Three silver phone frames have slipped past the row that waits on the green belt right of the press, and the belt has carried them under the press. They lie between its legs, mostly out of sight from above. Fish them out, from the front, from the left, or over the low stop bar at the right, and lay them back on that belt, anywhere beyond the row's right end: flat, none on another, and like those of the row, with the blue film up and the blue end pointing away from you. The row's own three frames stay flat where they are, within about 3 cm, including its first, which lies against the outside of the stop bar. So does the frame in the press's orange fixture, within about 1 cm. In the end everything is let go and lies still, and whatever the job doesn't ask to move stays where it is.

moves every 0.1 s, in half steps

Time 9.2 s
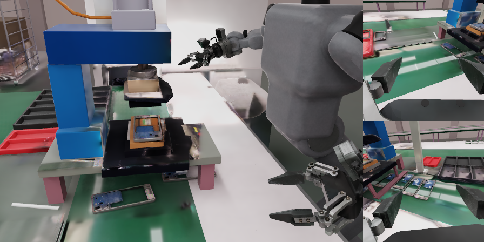C524 R500576566419528448445498584089e648540581 L535580348407527523524498597088e664581392

R503510488500498498500 L490504505498504498500
R506520476502496498500 L481510510498508498500
R513546447502490496500 L454522522494518495500
R519566423505484492500 L435534530493524493500
R525584402505480490500 L412540544491534491493
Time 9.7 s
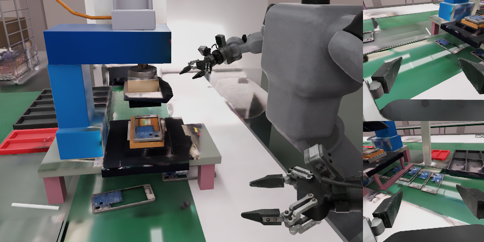C524 R503587555425533443439497579089e647540582 L524585353412532535537502593088e658579379

R528590390505478490500 L401550548489538489493
R530590382503476490500 L393552551489540487491
R531580378503476490500 L395554549489540487494
R535568375505478490500 L400552545489538489493
R540560369505478492500 L406552542489536489495
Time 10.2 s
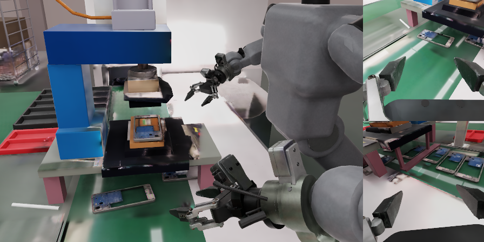C524 R511608527440543433425498566089e641541587 L499597366433545558567505574077e634571350

R544548363503476492500 L416544537491530489494
R546538362503476492500 L427538530491526489500
R547528358505478494500 L431536530493526491495
R549520354504480496500 L427534528493526491500
R545514349504482496492 L415534535491528491495
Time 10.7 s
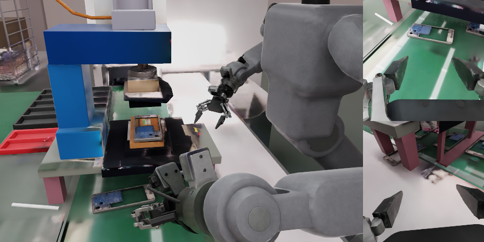C524 R520617498453549427416499554089e631544594 L483606374451554568583504556071e607567340

R539512349505484494492 L404536540491532491500e334518520
R532506346503484494484 L397536549493530493495e333504529
R526502346502486496488 L397544551491524493500
R515498351502490498481 L411542556495518493500
R509492354500494500486 L421538555496512496500
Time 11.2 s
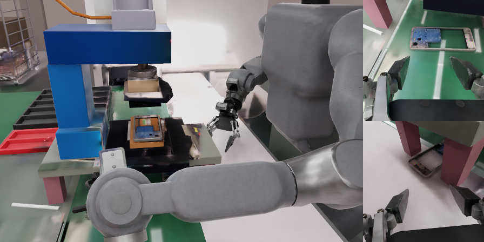C524 R527623461463558427411500545066e609572591 L458618389474562574594501533066e566570350

R503490376500496500483 L440532541e429482530
R503492398498498498489 L455524536e452482518
R500494434500498500491e342518512 L474520520
R503504462504496500495e349492527 L484512519
R501504486506494505500 L492506505
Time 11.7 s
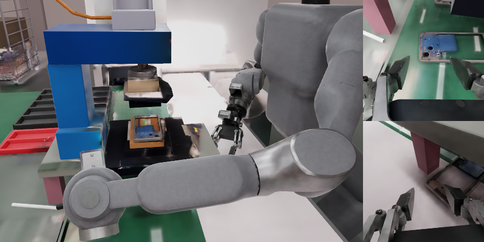C524 R528622443464558427410501545051e585587584 L450623396475563574595501532066e556568355

R501502494 L496502500e494490497
R498500500 Le496490496
hold
hold
hold
R492510495500504500500 L499504508
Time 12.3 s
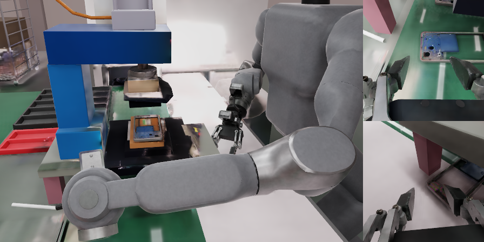C524 R528622442464558427410500544050e583587584 L449623396475563573595501532066e555568355

R485518491500508500500 L498512518500502500500
R479526486500510500500 L500522528
R479530484500512500500e484520479 L501532532500504498500
R483528484500510498500e473512486 L502532524e490494505
R489524485 L500528518e492492501
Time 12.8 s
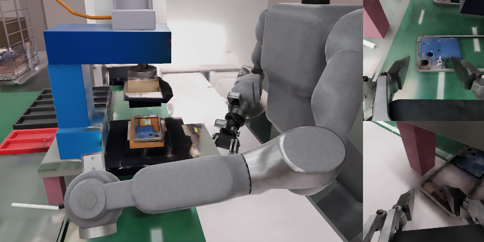C524 R523628440459559431414500551050e581591579 L448627402476562574595501530066e554569356

R491514489 L502520504
R497510494 L500510502
R508504499500494500500e466482517 L500506502
R518504504502486498500e449468528 L500504502
R525504512506472499500 L502502500500500498465e497486494
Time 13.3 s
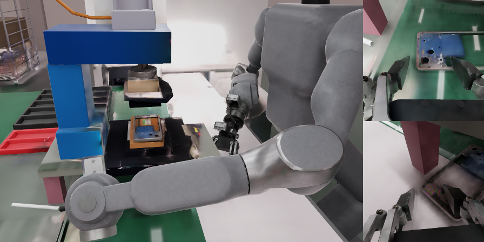C524 R525630438464559428411501545050e573588582 L448630403477563574595500530062e553568356

R537504515508462497500 L502502502500500500465e497484492
R532504521512458499500 L500504496498500500473
R528504521514456499500e416438525 L502502500500500500485
R522504522516456499500e411442512 L502502502500500500485
R516504521518456502500 L502502500500500500485
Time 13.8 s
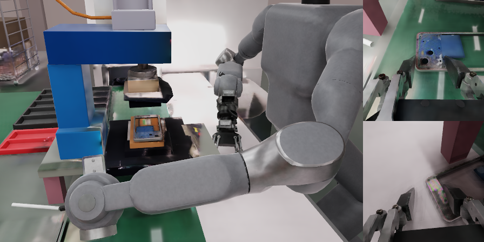C524 R534630441492566425401501511050e557575588 L448630403476563574595501530046e553567355

R514504521518460504500
R512504519518462502500 Le495484493
R509502513514472501500e423448487 Le495482493
R499502510510482503500
R501502506504492502460 L500494496
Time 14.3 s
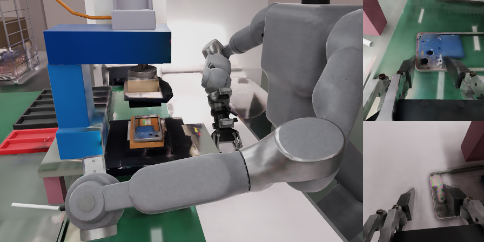C524 R538630445512575435402500482046e540565585 L448630403477563574595501530046e553565354

R500502502502498500460 L501488494
R504498502500500500468e484480501 L501484494
R504490502500500500487e480474500 L498478498
R506488503502498500490 L496482500
R504486498500500500490 L496488502e495480493
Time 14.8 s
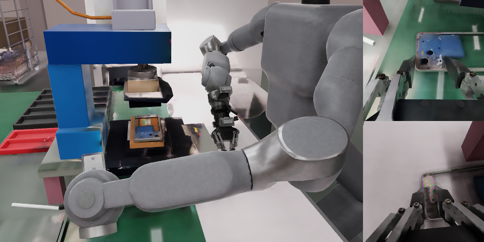C524 R539629446512575435402501482020e537562585 L449628401477564573595501530046e554564353

R504490498500500500490 L498492504e495480493
R502494498e492490501
L498494502
L498494504
L498496502
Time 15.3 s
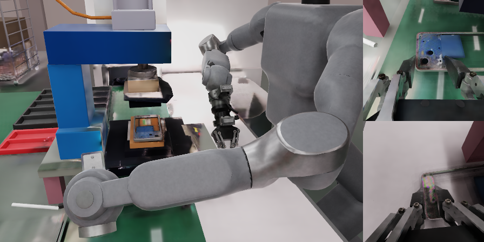C524 R539628446512576436402501482020e536561585 L449627402477563574595501530046e553562352

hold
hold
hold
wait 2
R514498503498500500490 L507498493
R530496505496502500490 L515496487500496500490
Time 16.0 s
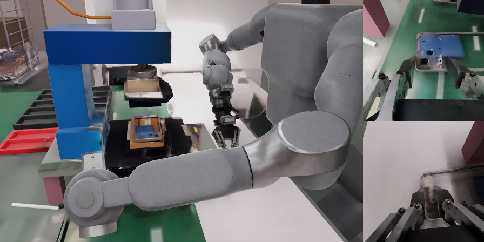C524 R539627445512575435402500482020e536560586 L449627401476563574595501530046e554561352

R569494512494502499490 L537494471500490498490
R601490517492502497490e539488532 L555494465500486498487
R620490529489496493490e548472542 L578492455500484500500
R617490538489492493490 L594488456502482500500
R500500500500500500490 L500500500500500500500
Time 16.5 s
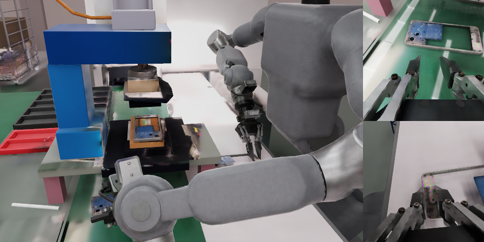C524 R560625450513569429402500482020e547556594 L462624389466564569590501543031e576558339

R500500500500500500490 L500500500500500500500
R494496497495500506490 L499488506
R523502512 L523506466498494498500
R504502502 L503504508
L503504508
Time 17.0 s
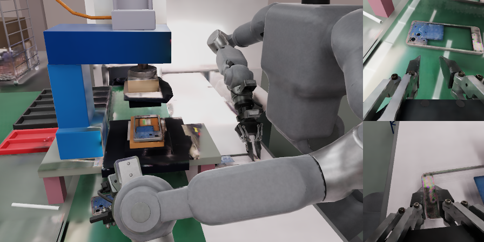C524 R559624450512568428402498482020e547556594 L462623389465562570590501544031e576558339

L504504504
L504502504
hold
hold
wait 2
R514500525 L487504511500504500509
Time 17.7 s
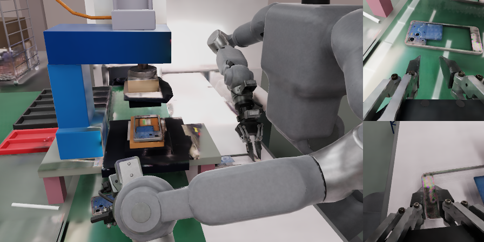C524 R560624451512568428402498482020e548554595 L462624390465562570590501544032e574559340

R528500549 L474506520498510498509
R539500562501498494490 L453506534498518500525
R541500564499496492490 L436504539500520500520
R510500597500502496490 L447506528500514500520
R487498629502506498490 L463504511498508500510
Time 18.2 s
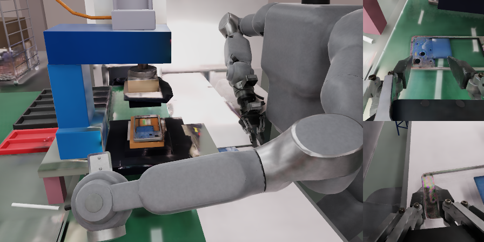C524 R565623468515566426402500481020e563535605 L452625399477562575595500530059e557561349

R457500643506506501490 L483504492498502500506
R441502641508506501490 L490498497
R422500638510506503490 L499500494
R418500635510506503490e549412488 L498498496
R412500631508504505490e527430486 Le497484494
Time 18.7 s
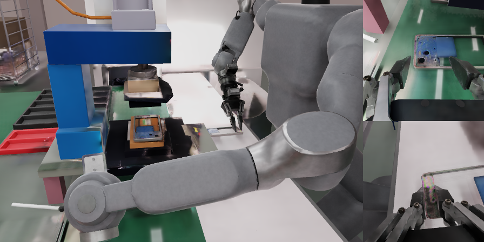C524 R552621500513568428401502484020e583507607 L451626399477562575596500529063e555561351

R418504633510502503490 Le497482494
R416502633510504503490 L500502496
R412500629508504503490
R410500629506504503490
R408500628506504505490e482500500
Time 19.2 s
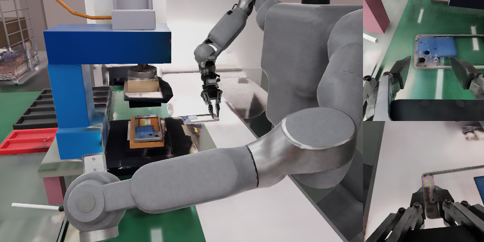C524 R535621529512572432401503485020e586502606 L451626398477563574596500529063e555559350

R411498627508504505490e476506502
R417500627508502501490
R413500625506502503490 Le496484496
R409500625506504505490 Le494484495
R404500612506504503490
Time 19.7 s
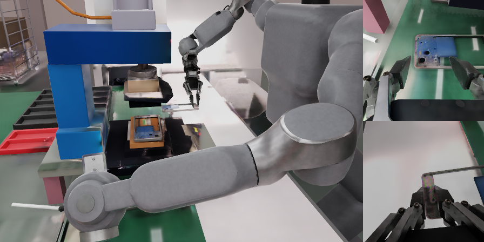C524 R514621563511576436401502486020e578510607 L451626398477563574596500529063e554557350

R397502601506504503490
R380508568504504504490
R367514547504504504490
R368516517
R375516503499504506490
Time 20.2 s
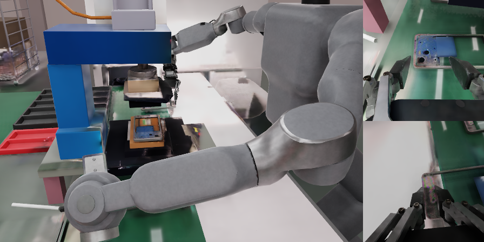C524 R487626577510579439401502487020e564532606 L451626399477563574596500529063e554557349

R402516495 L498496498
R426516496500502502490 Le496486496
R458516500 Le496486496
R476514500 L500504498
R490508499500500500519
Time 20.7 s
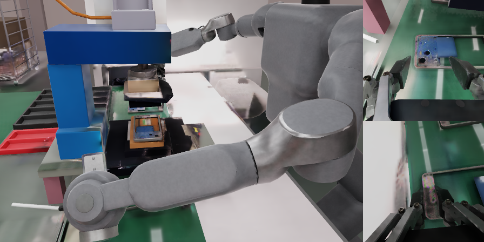C524 R475630577508579439401501488020e551539601 L451625398477563574596500529063e554555349

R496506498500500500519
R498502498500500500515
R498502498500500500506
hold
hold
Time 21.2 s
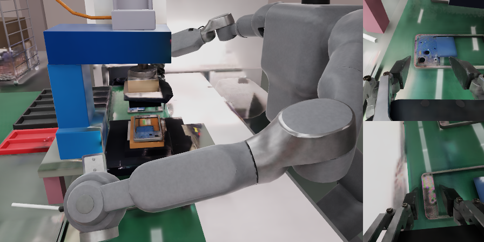C524 R474630577508579439401501488037e551539601 L451626398477563574596500529063e554555349

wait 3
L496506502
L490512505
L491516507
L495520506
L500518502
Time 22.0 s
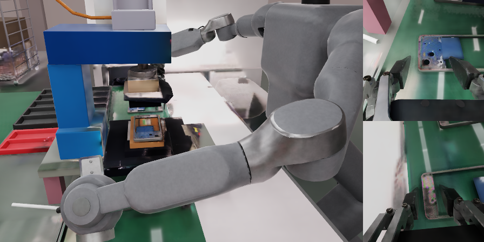C524 R474630577508579439401501488037e551539601 L448628400477563574596501530063e551556351

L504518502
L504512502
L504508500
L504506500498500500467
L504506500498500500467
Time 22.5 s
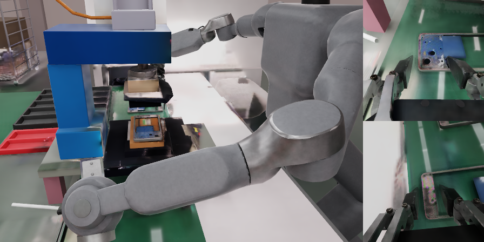C524 R474630577508579439401501488037e551539601 L448629400476563574595501530051e551557351

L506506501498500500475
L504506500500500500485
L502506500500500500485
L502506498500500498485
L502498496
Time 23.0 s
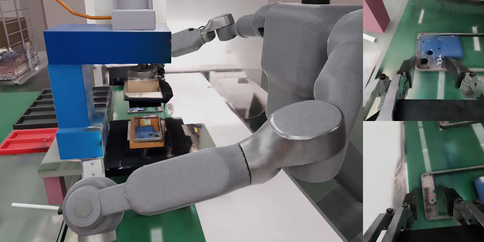C524 R474630577508579439401501488037e551539601 L449629400476563574596501530046e552557351

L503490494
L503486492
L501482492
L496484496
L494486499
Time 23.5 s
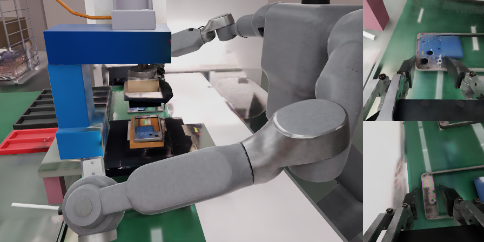C524 R474630577508579439401501488037e551539601 L450628399477563574595500530046e552556350

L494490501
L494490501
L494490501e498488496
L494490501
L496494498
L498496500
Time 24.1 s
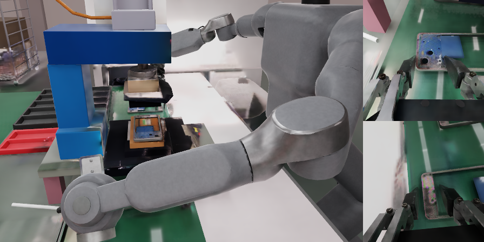C524 R474630577508579439401501488037e551539601 L449627399477563574596500530046e552555350

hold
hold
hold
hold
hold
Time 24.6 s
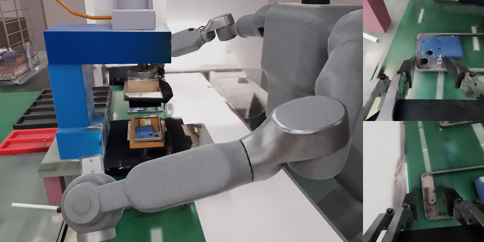C524 R474630577508579439401501488037e551539601 L449627399477563574595500530046e553554349

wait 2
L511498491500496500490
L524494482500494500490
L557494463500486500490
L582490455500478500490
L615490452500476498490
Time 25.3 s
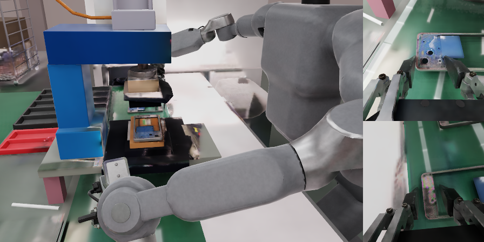C524 R474630577508579439401501488037e551539601 L460624388465563569590502544046e572550339

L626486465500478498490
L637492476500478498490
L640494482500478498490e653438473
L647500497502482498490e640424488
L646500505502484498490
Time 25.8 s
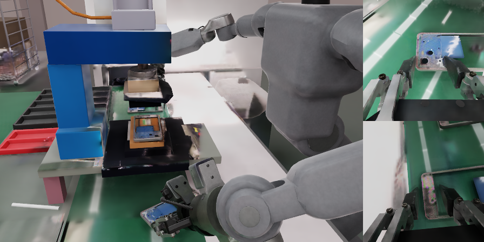C524 R474630577508579439401501488037e551539601 L492621379450563560578502562046e609533331

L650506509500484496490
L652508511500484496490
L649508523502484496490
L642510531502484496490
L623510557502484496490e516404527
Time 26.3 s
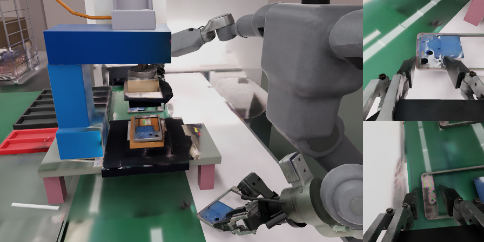C524 R474630577508579439401501488037e551539601 L525621381440563550566503575046e628506336

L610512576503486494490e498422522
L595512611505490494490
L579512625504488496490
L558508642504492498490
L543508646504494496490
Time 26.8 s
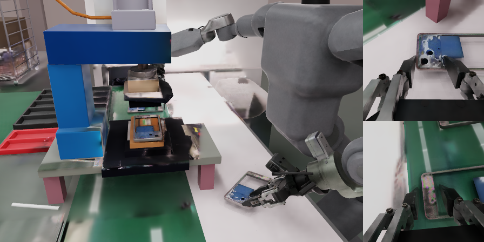C524 R474630577508579439401501488037e551539601 L543625407436564543558503582046e625502337

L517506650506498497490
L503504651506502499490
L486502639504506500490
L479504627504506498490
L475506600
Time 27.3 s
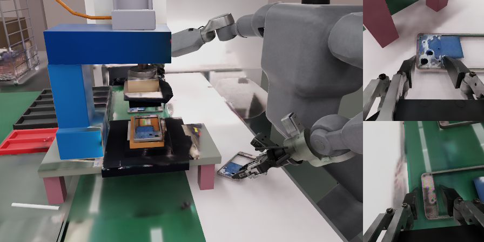C524 R474630577508579439401501488037e551539601 L541627439437564545559501581046e615532331

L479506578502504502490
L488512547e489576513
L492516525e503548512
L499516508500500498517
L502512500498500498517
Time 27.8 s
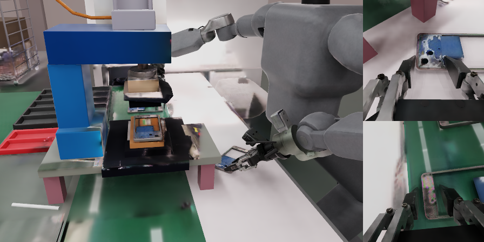C524 R474630577508579439401501488037e551539601 L538629449437563546560501580052e611548333

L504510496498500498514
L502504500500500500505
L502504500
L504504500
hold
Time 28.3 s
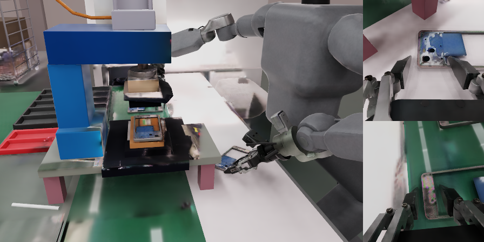C524 R474630577508579439401501488037e551539601 L538629448437563546560501580061e611547333

hold
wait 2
R505488494 L501490494504500504500
R511476491 L501480488507500511500
R530468458492508501500 L506476452509498511500
R544468428486516503500 L511474425509496511500
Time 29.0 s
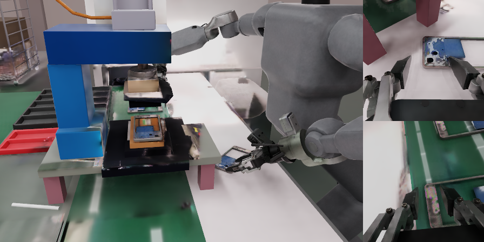C524 R477626571504577436400499493038e557534604 L539624443433555550559500581061e614537332

R577482400484518501500 L512482389501494508505
R591490381480520500500 L515486375500492502500
R601494374478520498500 L514488363498490502506
R601496374480522496500 L514484365500492502500
R602496372482522496500 L516488363500492502500e494394526
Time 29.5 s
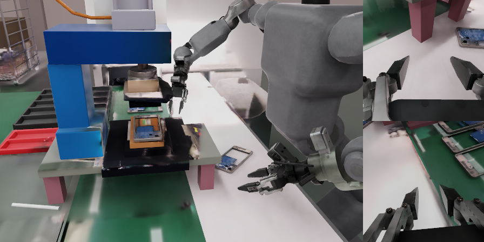C524 R492623546488566425401497513038e575519609 L542620416428551547554499584067e620506334

R602496370482522498500 L512486361498492504500e490414525
R600496370482522498500e519440492 L516488363498492502505
R600498368484520499500e501452492 L514486361498492502505
R602502368488520497500 L513488371498492502505
R602500368488522497500 L505484378497492506500e603504533
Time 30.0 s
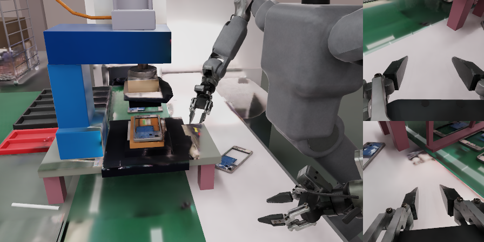C524 R514623512467555423407497537038e579509607 L547615381424550542548499588072e626490341

R598502370490522497496 L501484402499492506500e580512525
R598504368490522495500 L499488416497492506500
R594502372490520497500 L499490446
R591502377492520495500 L499492464
R577502400492516495500 L497494484e535514511
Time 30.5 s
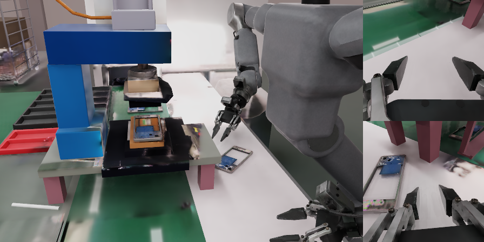C524 R533625484451551429417497555035e570526608 L547614366422548539545500589073e637492345

R566498413492512495500 L497496494e541518514
R543504446496508496500 L494494497
R532498459494504497500e507560491 L494496499
R514500483e514528497 L496498500e521510508
R504502496 Le519510508
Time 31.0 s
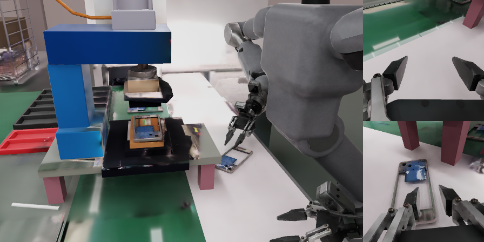C524 R541624474448549430420500560035e567544605 L547613365422548539545501589073e643495346

L498496498
hold
hold
hold
hold
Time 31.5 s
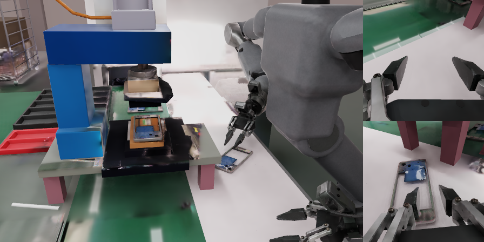C524 R541625474448549430420500560035e567544605 L547613365421548539545501589073e643495347

hold
hold
hold
R495506493
R487512489502500498500
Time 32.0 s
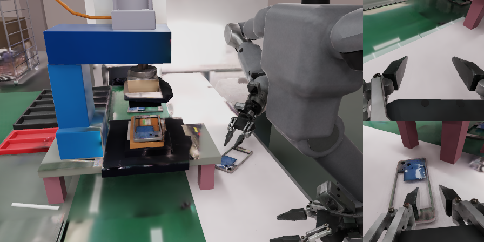C524 R540626473448550431420500560035e567545605 L547613365421548539545501589073e644495347

R481516484
R481514484
R489514489
R493510493
R496504496
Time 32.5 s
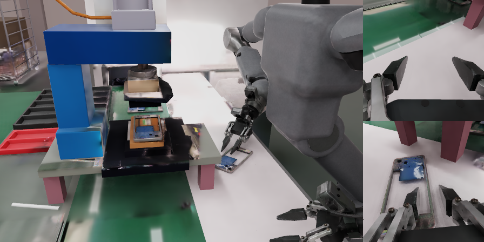C524 R538629471448551431420500560035e566549604 L547613365421548539545501589073e644495347

R496500498
R498498498500498500466
R498498498500498500465
R496498500500500502476
R498498498498500502494
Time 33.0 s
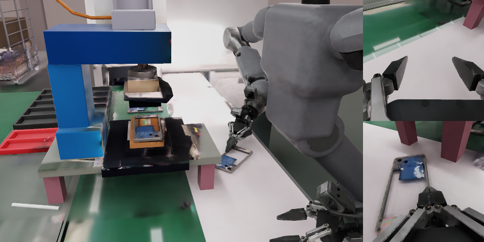C524 R538629471449551431420500559004e566549604 L547613365421548539545501589073e644495347

hold
hold
hold
R502492502
R501486506
R503482508
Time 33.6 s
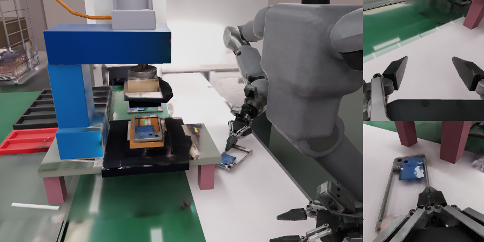C524 R538628472449550430420500559004e566547604 L547613365421548539545501589073e644495347

R503484506
R502490504
R502496502
hold
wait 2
R503494514500502500497
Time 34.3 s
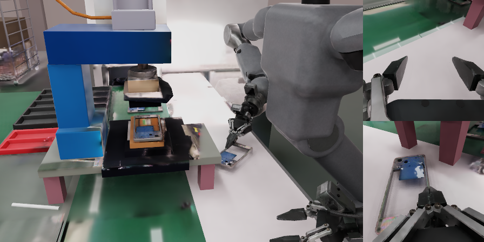C524 R538626473448550430420500559004e567543605 L547613365421548539545501589073e644495347

R502492528
R498488566502508498497
R494484596502512500497
R483486621502516500497
R472492636504518498497
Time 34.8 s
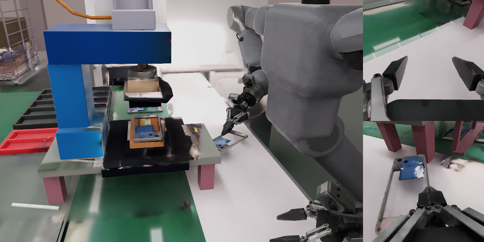C524 R535621493442549435426501567004e570523608 L547613365421548539545501589073e644495347

R455500643506518499497
R444502640504518500497
R434500637504518502497e496418482
R430500636506520503497e492430481
R436502633504518500497
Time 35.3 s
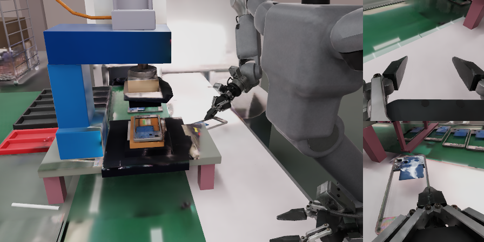C524 R521621526432550446439502579004e572500605 L547613365421548539545501589073e644495347

R436500633504518502497
R432498637506518503497
R430496636504518502497
R426492638502520504497
R428492636504520504497e536498501
